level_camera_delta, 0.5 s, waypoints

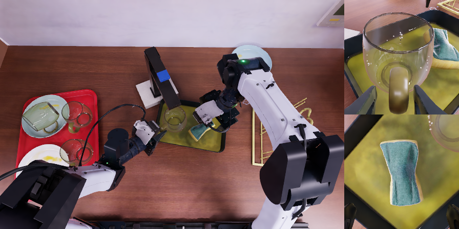R 137 608 220, -24 96 -16, -54 0 84, 82. L -43 638 189, 70 37 61, 66 -2 -75, 36. Camera 707, 0 93 36, 100 0 0

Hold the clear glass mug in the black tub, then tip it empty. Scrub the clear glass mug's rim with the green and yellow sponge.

R508502508501500497500 L500500500500500500501
